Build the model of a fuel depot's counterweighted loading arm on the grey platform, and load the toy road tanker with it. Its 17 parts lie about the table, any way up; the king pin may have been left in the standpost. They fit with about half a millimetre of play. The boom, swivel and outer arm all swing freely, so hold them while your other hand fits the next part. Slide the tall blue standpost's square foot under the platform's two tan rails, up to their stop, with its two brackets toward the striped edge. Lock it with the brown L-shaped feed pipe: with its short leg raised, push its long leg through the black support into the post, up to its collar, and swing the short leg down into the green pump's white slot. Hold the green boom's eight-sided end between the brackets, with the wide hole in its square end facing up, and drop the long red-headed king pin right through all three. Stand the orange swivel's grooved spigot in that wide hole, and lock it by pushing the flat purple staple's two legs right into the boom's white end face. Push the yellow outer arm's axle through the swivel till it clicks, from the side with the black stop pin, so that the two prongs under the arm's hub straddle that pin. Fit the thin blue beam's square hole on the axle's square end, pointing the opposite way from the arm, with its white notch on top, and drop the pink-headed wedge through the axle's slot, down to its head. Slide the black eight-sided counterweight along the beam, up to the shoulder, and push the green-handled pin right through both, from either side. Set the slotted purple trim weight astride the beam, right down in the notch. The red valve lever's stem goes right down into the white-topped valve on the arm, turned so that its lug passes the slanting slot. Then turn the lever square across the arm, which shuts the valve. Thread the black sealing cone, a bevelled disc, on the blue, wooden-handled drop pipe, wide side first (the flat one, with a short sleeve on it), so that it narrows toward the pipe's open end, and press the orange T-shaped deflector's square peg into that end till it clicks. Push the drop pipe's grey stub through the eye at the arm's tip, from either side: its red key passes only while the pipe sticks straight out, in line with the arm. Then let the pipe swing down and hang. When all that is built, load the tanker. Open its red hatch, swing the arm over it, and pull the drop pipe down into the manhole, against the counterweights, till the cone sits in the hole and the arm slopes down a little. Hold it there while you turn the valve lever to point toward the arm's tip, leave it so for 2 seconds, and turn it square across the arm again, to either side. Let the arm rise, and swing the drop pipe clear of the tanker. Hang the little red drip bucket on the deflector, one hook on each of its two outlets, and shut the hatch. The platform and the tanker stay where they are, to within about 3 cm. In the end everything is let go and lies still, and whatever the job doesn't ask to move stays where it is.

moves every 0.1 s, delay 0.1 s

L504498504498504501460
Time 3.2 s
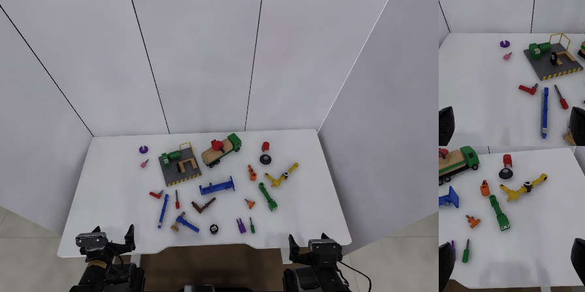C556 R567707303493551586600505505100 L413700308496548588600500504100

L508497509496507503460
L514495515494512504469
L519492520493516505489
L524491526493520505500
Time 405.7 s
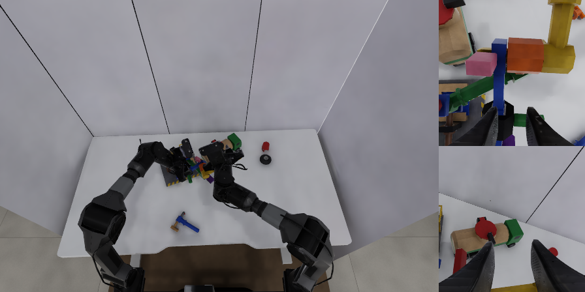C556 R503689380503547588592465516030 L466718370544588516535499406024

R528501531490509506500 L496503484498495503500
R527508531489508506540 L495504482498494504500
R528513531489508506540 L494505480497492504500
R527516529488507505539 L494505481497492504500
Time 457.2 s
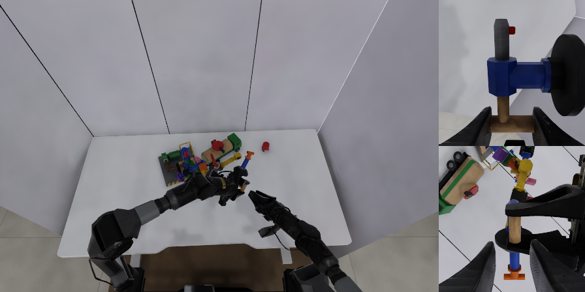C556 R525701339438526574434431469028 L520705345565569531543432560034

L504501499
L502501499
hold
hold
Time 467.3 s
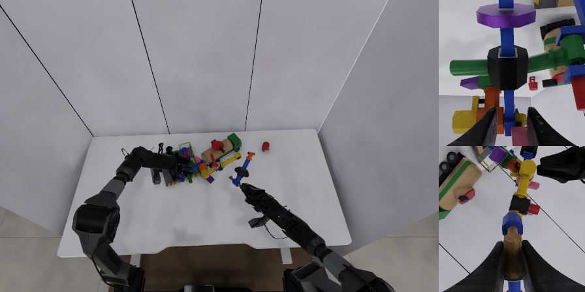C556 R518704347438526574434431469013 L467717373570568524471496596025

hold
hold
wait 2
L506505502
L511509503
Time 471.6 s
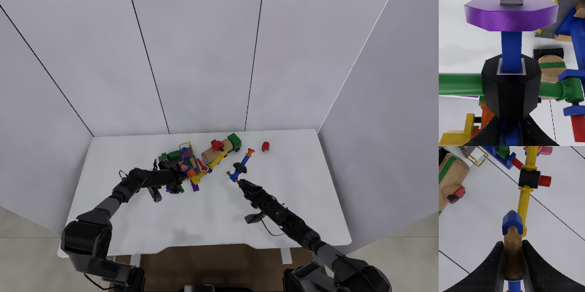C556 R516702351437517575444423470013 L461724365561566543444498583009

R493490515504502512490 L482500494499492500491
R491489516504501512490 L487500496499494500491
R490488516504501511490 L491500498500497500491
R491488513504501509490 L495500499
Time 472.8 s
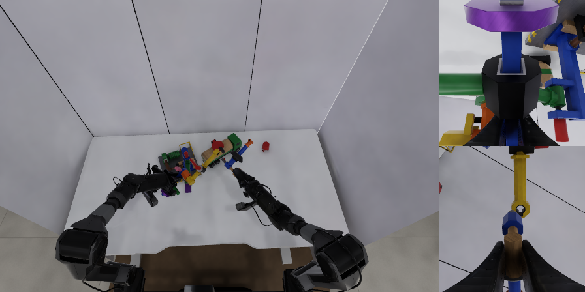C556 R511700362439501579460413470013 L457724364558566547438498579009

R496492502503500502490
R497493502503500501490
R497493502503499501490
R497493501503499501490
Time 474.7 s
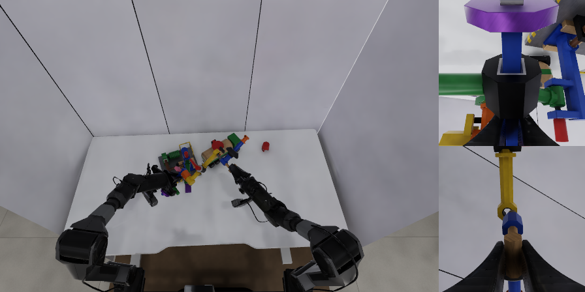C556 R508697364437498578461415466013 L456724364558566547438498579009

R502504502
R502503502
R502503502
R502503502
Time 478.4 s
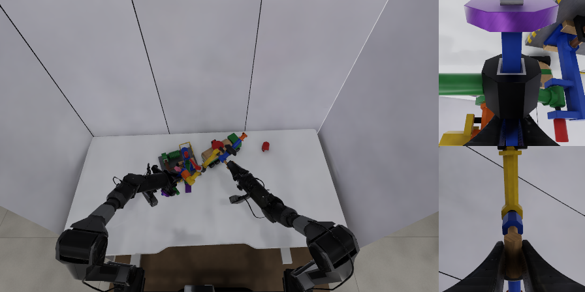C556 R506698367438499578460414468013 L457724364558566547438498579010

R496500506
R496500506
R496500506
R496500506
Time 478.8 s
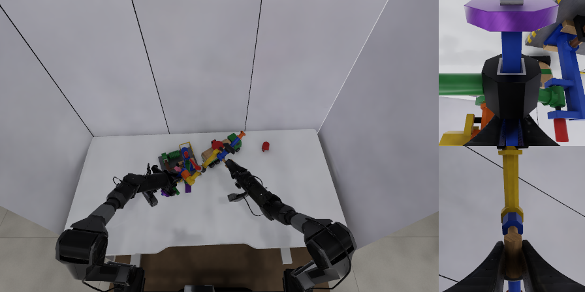C556 R504698369438499578460414467013 L457724364558566547439498579010

R497501504
R499501502
hold
hold
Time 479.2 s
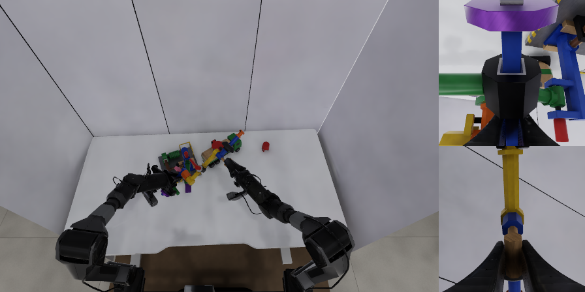C556 R504698370438499578460414467013 L456724364558566547439498579010

R500500501498500502490
R499500501497500503490
R500500501495500505490
R500500500495500506490
R500500501494500507490
R500500500494500507490
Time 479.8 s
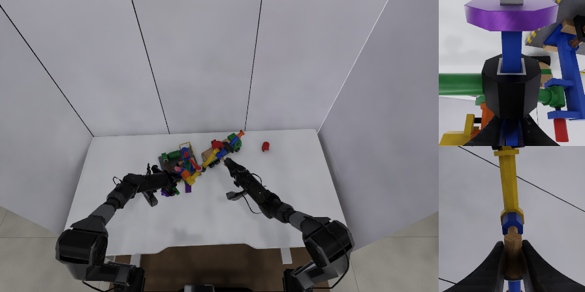C556 R504698370438499578465410472013 L456724364558566547439498579010

R500501500494500508490
R501501501494500508490
R501501501493500509490
R501501500493500509490
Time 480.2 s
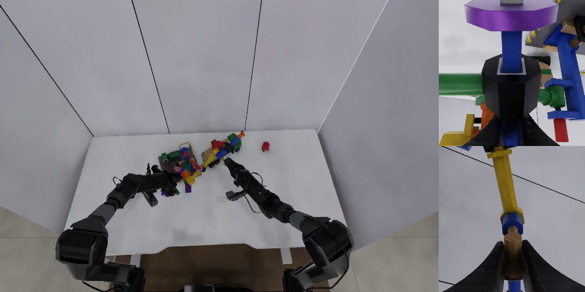C556 R504698370438499578472407477013 L456724364558566547438498579010

R500501500492499510490
R500501500492499510490
R500501500491499511490
R501501500491500512490
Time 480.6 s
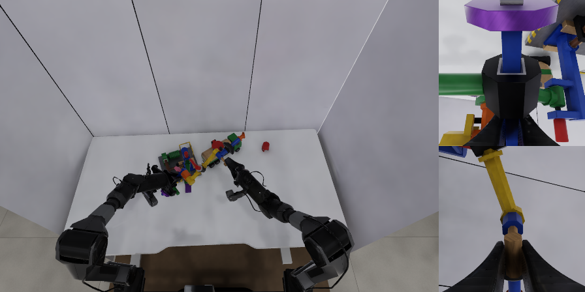C556 R504698371438500578482403485013 L456724364558566547438498579010

R501502500490499513490
R501502499489499514490
R500502499488499515490
R501502499488499516490
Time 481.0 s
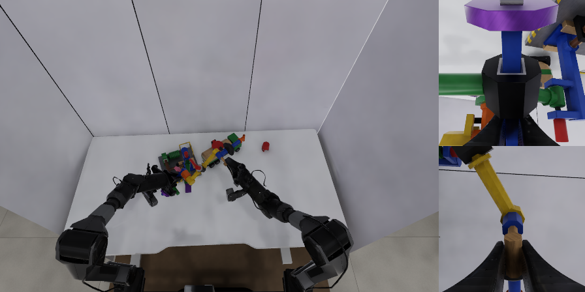C556 R504699371438500578498400498013 L456724364558566547438498579010

R501502498487499516490
R501502498487499516490
R501502498487499517490
R501503498487499517490
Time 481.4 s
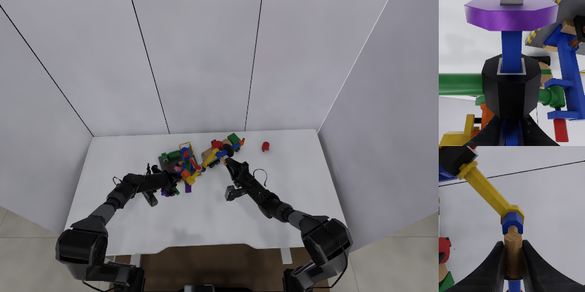C556 R504699371438499578516402512013 L456724364558566547438498579010

R501503497487499517490
R500502497487499516490
R500502497487499516490
R500503497487499517490
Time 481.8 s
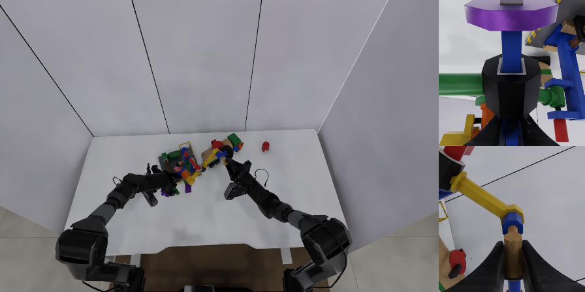C556 R504700371438499578531408523013 L456724364558566547438498579010

R500503497487499517490
R500503497486499517490
R501502497486499517490
R501502497486499517490
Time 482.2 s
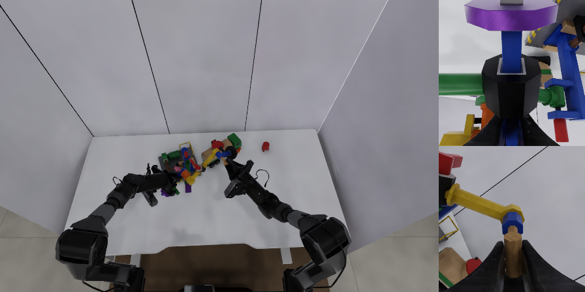C556 R504700371437499578546419536013 L456724364558566547438498579010

R500502497487499517490
R500502497487499517490
R500502497487499517490
R500502497486500517490
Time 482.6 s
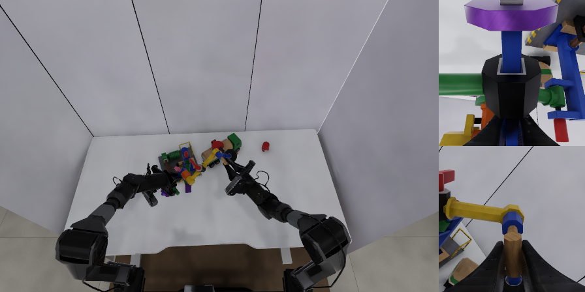C556 R504701371437499578559435547013 L456724364558566547439498579010

R500502497486500517490
R500502497487500517490
R500502497487499517490
R500502497487499517490
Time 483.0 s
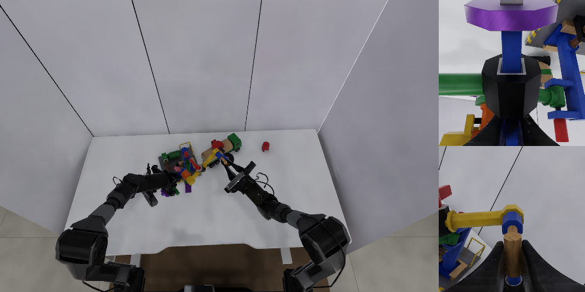C556 R503701370437499578570454555013 L456724364558566547439498579009

R500501497486499517490
R500501496486499517490
R500502496487499517490
R500501497487500516490
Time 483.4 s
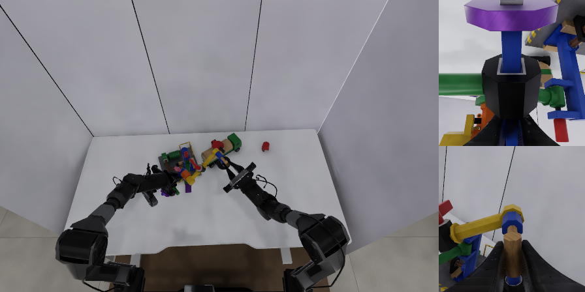C556 R503702370437498578576476561013 L456724364558566547439498579010

R500501497488500515490
R500501497488500514490
R501501497492500510490
R501501497496500505490
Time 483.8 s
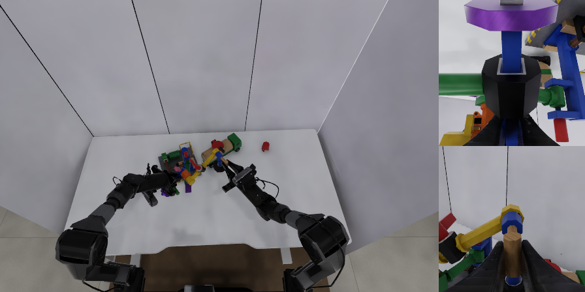C556 R502702370438498578578498562013 L456724364558566547439498579010

R501501498
R501501498
R502501498
R502501498
R501501498
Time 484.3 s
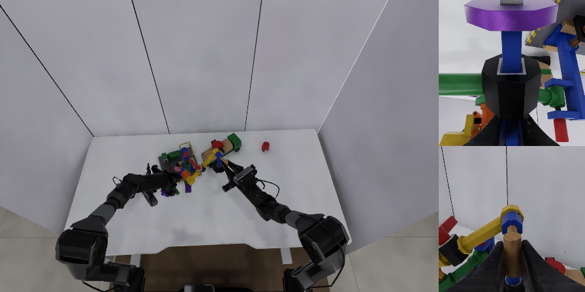C556 R502702370438498578578499562013 L456724364558566547439498579010

R501501498
hold
hold
hold
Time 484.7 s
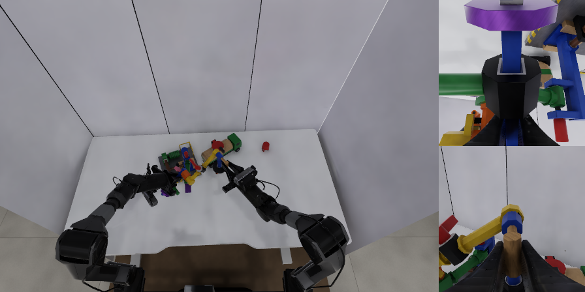C556 R503702369438498578578500562013 L456724364558566547439498579010

hold
R500499500500500500516 L500500500500500500516
R500499500500500500516 L500500500500500500516
R500499500500500500512 L500500500500499500512
hold
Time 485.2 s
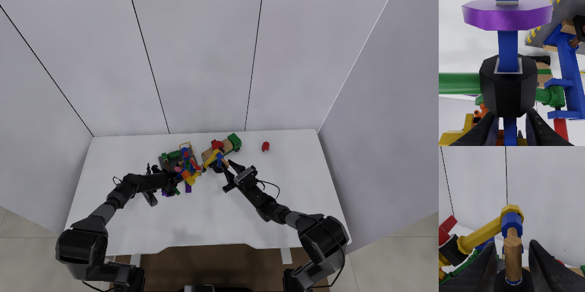C556 R503702369438498578578500562027 L456724364558566547439498579024

hold
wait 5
R507502494 L493493494
R514503489 L487485489
R520505486499500499500 L486478487503503503500
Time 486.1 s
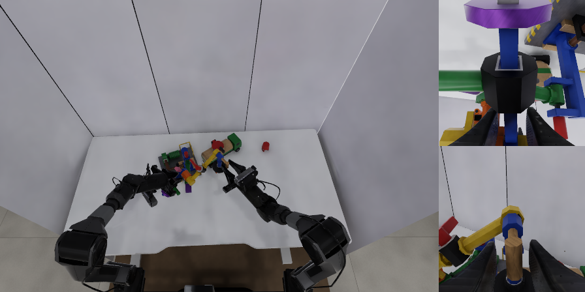C556 R504702368438498579579500562027 L455721363558566548438497578024

R522505487 L489476487505507504500
R522509492499498498500 L496477490508512507500
R521513497498497497500 L501477495511515508500
R517522506496494496500 L504477499513516510500
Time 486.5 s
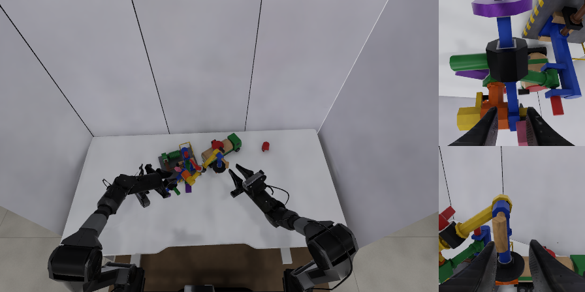C556 R512705365438501579579500562027 L453714360558566548446488583024

R513529513494492495500 L504477500514516510500
R505535520492491496500 L504479501513515510476
R499536526492491496500 L504480501512515509476
R496532527493492497500 L504483501510514509489
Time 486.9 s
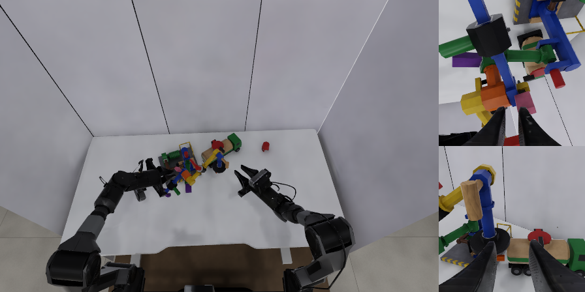C556 R515713369433508574574501567027 L453709360559565549458473587005

R495531528495492498500 L504484502510513509500
R493531530496492498500 L504485503510513509500
R492530529496492498500 L504485504510513509500
R491529530497492499473 L504486506510513509500
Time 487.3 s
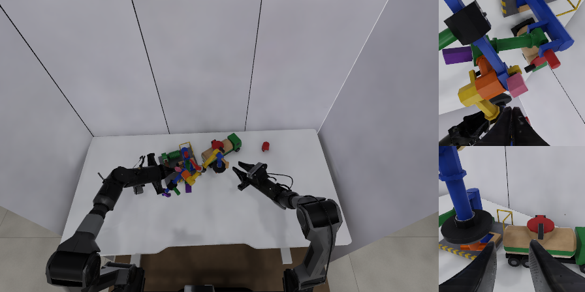C556 R514723379428515568569503573027 L454704361559564548472460587000

R491530530498492499473 L503487508509513509500
R491529529498493499487 L503489509508513509500
R491530530500493499500 L503491511508513510500
R490530531501493499500 L503491512508513510500
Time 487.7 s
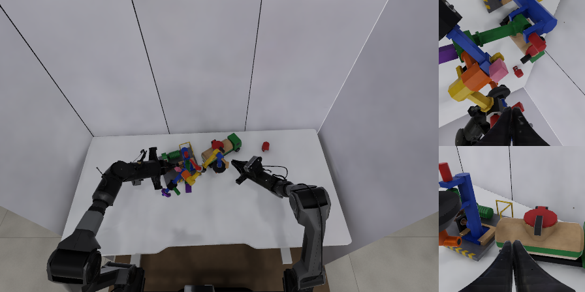C556 R510733390422517561562504578000 L455698364560564547489448585000

R491529530501493499500 L503492512508512510500
R491528528502493499500 L502492515509513511500
R492526525502493499500 L502493517508513511500
R493523522502494499500 L502495516508512510500
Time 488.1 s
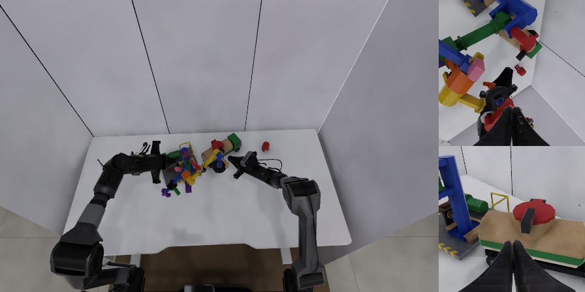C556 R507742400418517555556501583000 L455695369559566547505439579000

R496516513501496500500 L502496517507512510500
R499509506 L502497516507511510500
R501505501 L502498516506511509500
R502503501 L501499513505509508500
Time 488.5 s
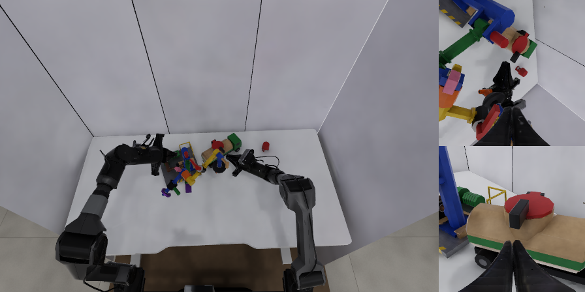C556 R506745403417517553554500584000 L456693374558567546519434573000

R502503501 L501500511504508507500
R502503501 L501500510503507506500
R501503500 L501501509503506505500
L501501509503506505500
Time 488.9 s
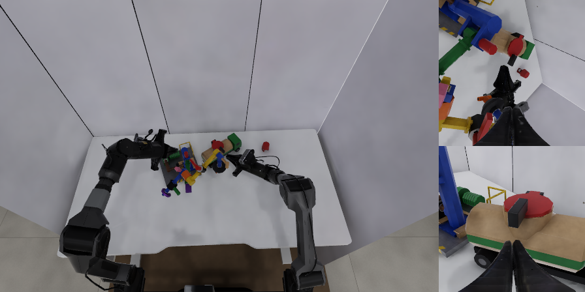C556 R506745403417516553554500584000 L456692377557568546526432569000

L501501509503506505500
L501501507502505504500
L501502504501504503500
L501502502500503502500
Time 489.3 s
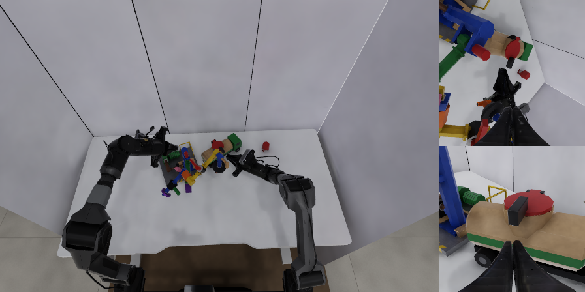C556 R506746403416516553553500585000 L456692380557569546531431565000

L501502501
L500502501
L500502501
L500502501
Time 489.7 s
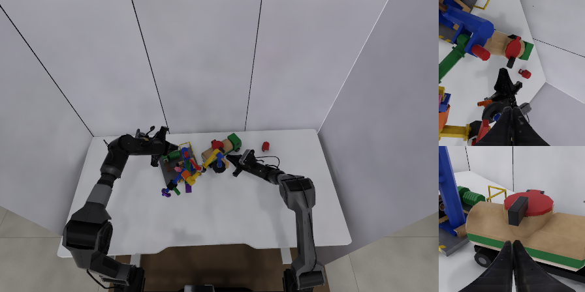C556 R506746403416516553553500585000 L457692380557569545532431565000

hold
hold
hold
hold
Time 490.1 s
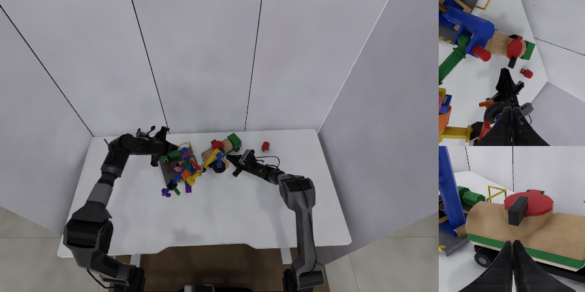C556 R506746403416516553553500585000 L457693380557569544534431565000

R493501504
R484502509
R481497511
R481492510
R488484507
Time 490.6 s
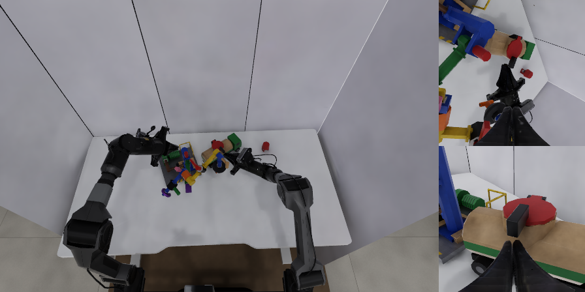C556 R501744406416515552552500585000 L457693380557569544534431565000

R494479505
R496473504
R495469505
R493469507
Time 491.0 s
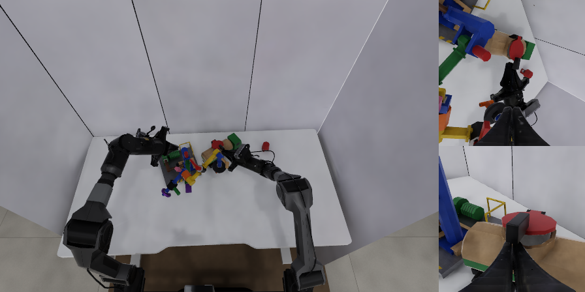C556 R500740407416516552553502585000 L457693380557569544534431565000

R492470508
R490472510
R489473511
R487476514
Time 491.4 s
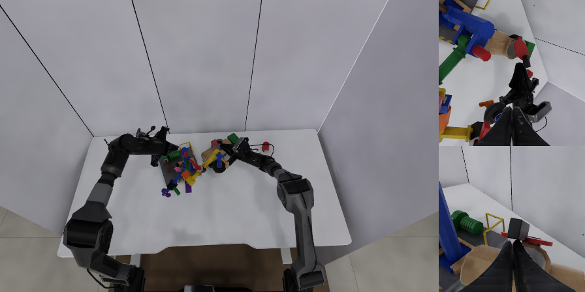C556 R498731411416516552553501585000 L457693380557569544534431565000

R486478515
R485481517
R485487518
R485494518
